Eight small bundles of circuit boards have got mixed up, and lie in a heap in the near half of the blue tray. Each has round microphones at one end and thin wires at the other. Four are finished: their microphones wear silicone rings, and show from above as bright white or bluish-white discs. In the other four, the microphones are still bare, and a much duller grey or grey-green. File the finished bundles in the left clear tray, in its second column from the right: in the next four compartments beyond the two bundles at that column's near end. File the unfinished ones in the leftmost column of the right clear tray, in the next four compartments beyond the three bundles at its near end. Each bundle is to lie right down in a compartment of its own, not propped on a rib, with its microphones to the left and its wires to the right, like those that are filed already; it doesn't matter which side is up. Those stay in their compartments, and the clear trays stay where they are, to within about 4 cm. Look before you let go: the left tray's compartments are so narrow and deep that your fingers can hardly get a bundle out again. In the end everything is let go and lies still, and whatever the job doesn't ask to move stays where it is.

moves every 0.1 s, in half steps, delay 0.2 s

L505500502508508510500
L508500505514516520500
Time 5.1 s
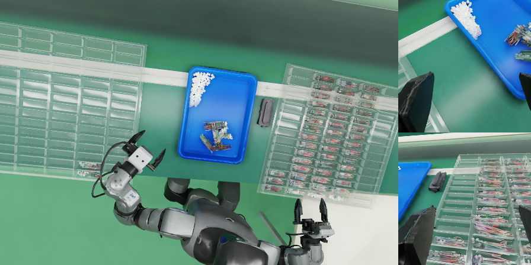C602 R621705157503527596600508495080e580711101 L492709209558559556572496430080e469705149

L521502509529532542492
L528502513540546558492
L538502515548560567492e481468484
L543504516549566571500e475460490
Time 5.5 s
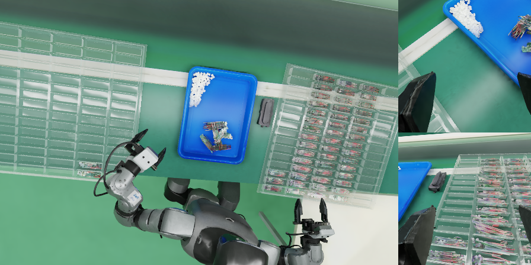C602 R621705157503527596600508495080e580711101 L494710210555562556562514423074e469704148

L552504512548576569494
L554504511548578567500
L553508505544582564494
L552512501540584559500
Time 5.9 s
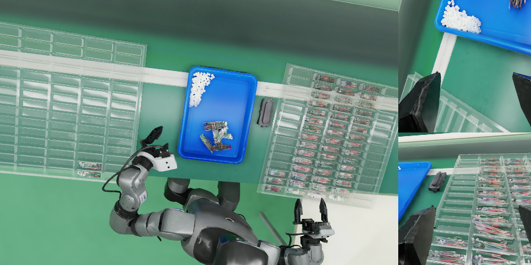C602 R621705157503527596600508495080e580711101 L501711212549569553513554417066e465698147

L552514497540590553494
L552516490538592547495
L554516485536596542494
L557518480534598538500
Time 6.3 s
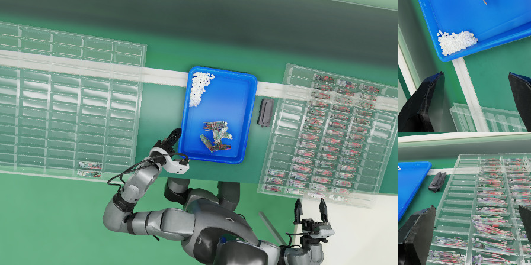C602 R621705157503527596600508495080e580711101 L510713213548575546452566443059e462692154

L559520475534602532494
L559524470532602528495
L560526466529600525493
L559530464527596524495
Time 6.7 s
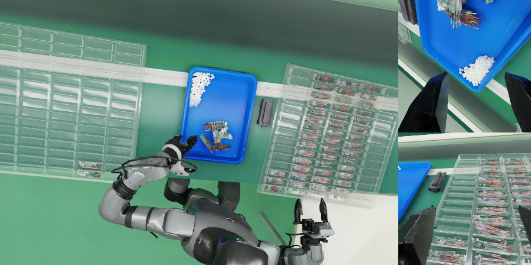C602 R621705157503527596600508495080e580711101 L521715210554578532418557500051e462686166

L552532469519580522494
L543534473513564523500
L541542473505552530494
L543548473502548538500
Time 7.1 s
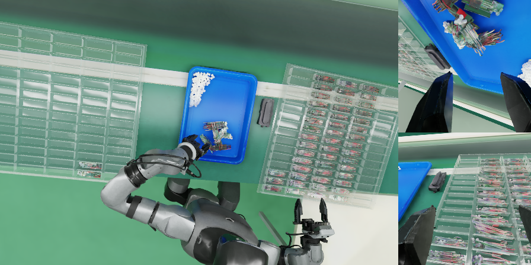C602 R621705157503527596600508495080e580711101 L533717206557581516428539557043e467678181

L535548484498532550500
L528540495498518556500
L518528502495506549500
L508518503494500539500
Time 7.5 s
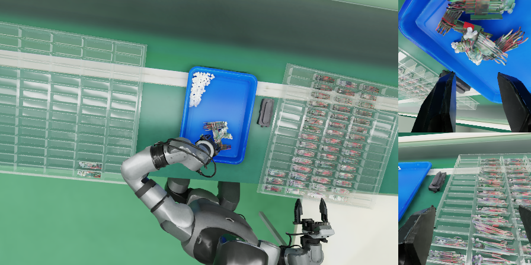C602 R621705157503527596600508495080e580711101 L543723204542591508440521577038e480683195

L500508504495496521500
L503498503498498507500
L503492503
L507488502
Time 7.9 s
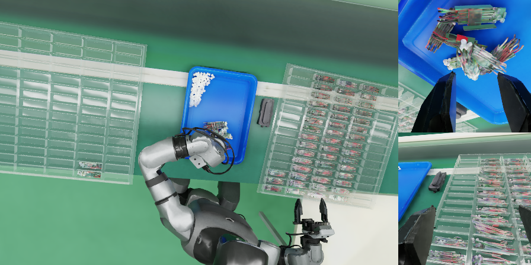C602 R621705157503527596600508495080e580711101 L544727204521598505438509578038e492683201

L509488501
L509488501
L509488501
L507492502
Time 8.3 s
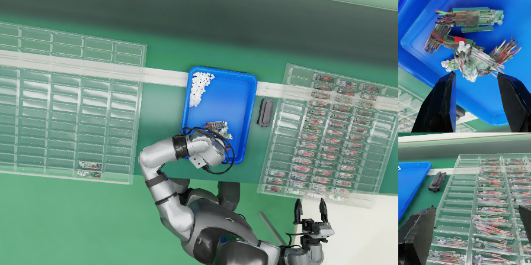C602 R621705157503527596600508495080e580711101 L544727204520598505437509577038e492683201

L504494500
hold
hold
hold
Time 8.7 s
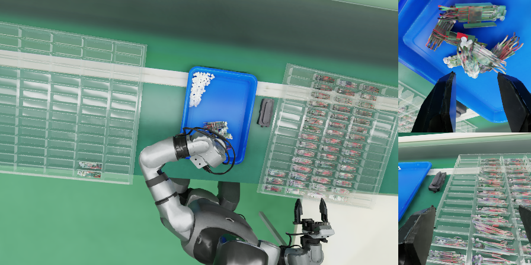C602 R621705157503527596600508495080e580711101 L545726204522597506437509577038e493683202

hold
L510508503499496520500
L521516505499492541500
L519528504496490551500
L505536507496486551500e586476512
L498536507496488540500e566476504
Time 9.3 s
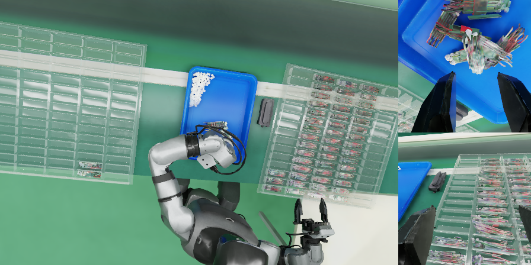C602 R621705157503527596600508495080e580711101 L549726204510599507437501577038e501681204

L497536508498490533500
L493536505497492520500
L494528507500496511500
L494522507e508490499
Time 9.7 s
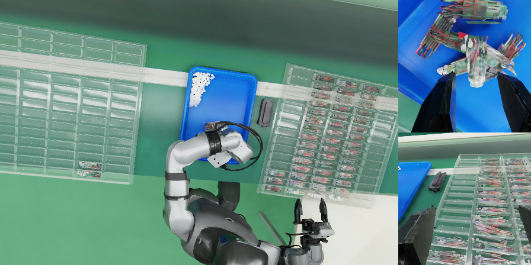C602 R621705157503527596600508495080e580711101 L550732205487599505434488574038e513678205

L495522504e509484501
L495518504
L494516502
L497508503
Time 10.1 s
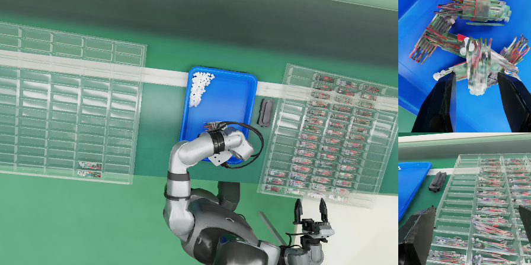C602 R621705157503527596600508495080e580711101 L550735206484599504433486573038e515678205

L497504503
L497504503
L497504503
L497504503
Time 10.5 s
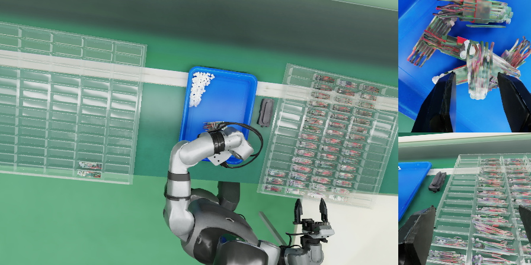C602 R621705157503527596600508495080e580711101 L550737205484599505433486573038e515678205

L496504501
L496502501
hold
L496502501
hold
L498502501501500502462
L498502501501498502462
L502502495497498499477
L503502492495500498480
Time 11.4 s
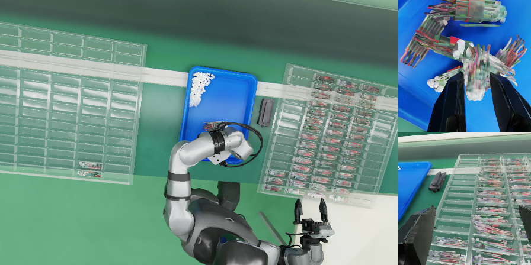C602 R621705157503527596600508495080e580711101 L549737207483598507434483573022e515678205

L503502492495500498480
L503502492495500498480
L503488492
L505476492
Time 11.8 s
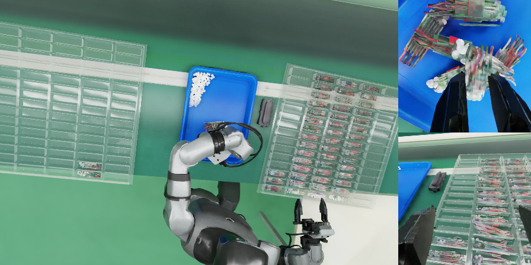C602 R621705157503527596600508495080e580711101 L549737207483598507434483573020e515677205

L506452493
L508436499e504442499
L506440498e505440496
L502454493
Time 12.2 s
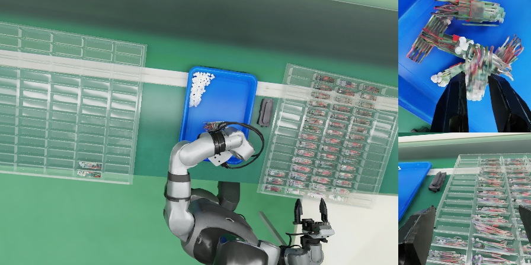C602 R621705157503527596600508495080e580711101 L550732206483598505433485573020e515675205

L499476492
L502486495
L502492499
L503492501
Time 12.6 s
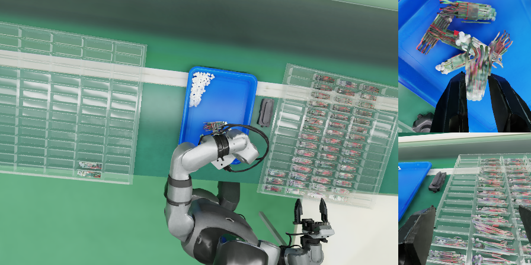C602 R621705157503527596600508495080e580711101 L550726205483598504433485573020e516668205

L503492501
L503494501
L503496501
L503496501
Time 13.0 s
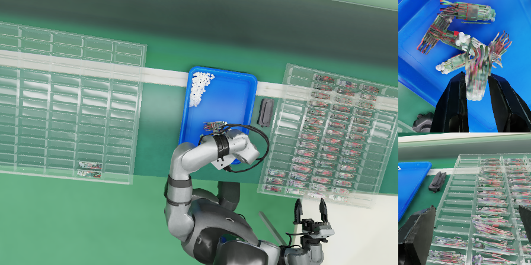C602 R621705157503527596600508495080e580711101 L550725205483598504433485573020e516667204

hold
hold
hold
hold
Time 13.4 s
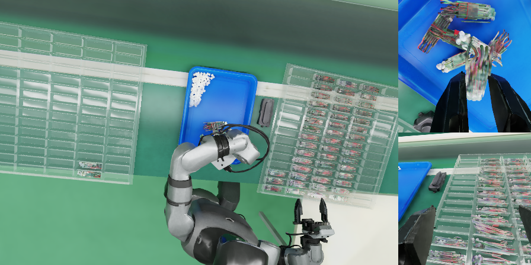C602 R621705157503527596600508495080e580711101 L550725205483599504433486573020e516667205

L505498490489502494490
L510498477478506487490
L500496446456522474490
L487494423442536467490
L482494477476538460490
L489496539516534453490
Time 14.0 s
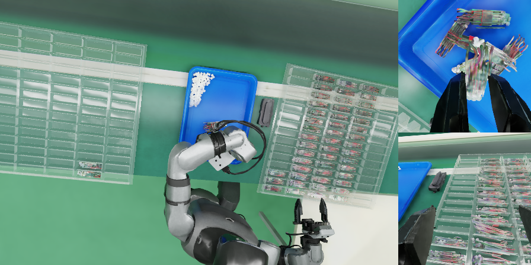C602 R621705157503527596600508495080e580711101 L550724200493599488437505578020e512669205

L492498595542500449490
L494494616547472450490
L480490624547446450490
L468486622545432450490
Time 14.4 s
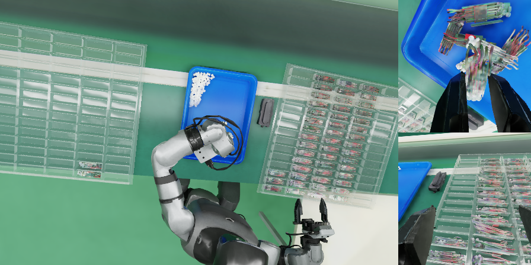C602 R621705157503527596600508495080e580711101 L547725206518598491448517583020e499677204

L447482607541422456490
L438478593535418458490
L426476568529416463490
L423476549526416466490
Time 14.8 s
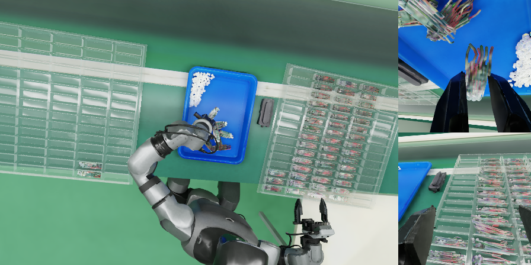C602 R621705157503527596600508495080e580711101 L535727227537588529417518552020e480685193

L420474527519420471490
L420472514515424473490e454440438
L416472499510424477490e464434441
L414472488508422477490
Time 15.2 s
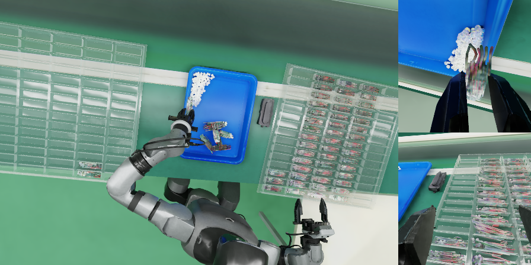C602 R621705157503527596600508495080e580711101 L518728231528582551404526511020e468682181

L411468475507418478490
L398464469506416483490
L387476447497418493490
L381486431491420499490
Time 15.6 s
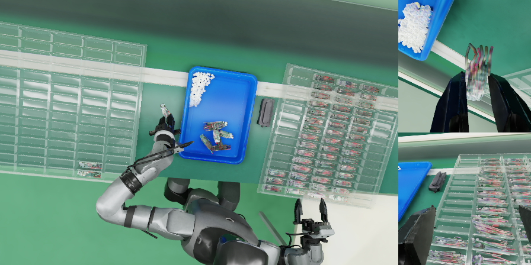C602 R621705157503527596600508495080e580711101 L500728225508581558415535462020e461679168

L382492417484424502490
L382496411481426505490
L381500405476430509490
L380504401472432511490
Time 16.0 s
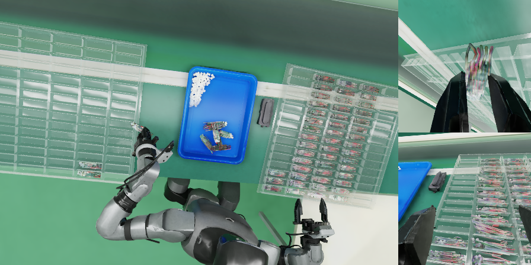C602 R621705157503527596600508495080e580711101 L478726213482586548446532422020e460684151

L372508404469442521490
L366510409465448526490e501448474
L370514426466468533490e495442498
L378516447468484534490
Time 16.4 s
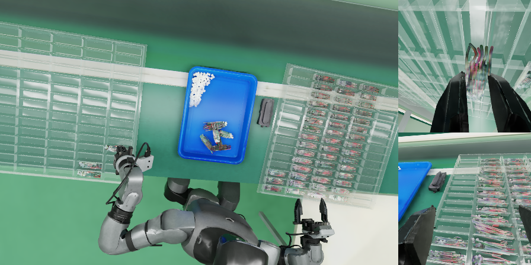C602 R621705157503527596600508495080e580711101 L454728194459589517483511402020e461681141

L409516469477500528490
L431514477480508525490
L459506484487508516490
L477502485491506510490
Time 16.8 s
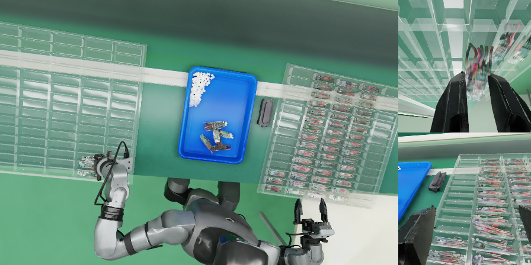C602 R621705157503527596600508495080e580711101 L439731189446584504488497401020e460675142

L488498485494502507490
L490498487496502506490
L490498487496502506490
L490498487496500506490
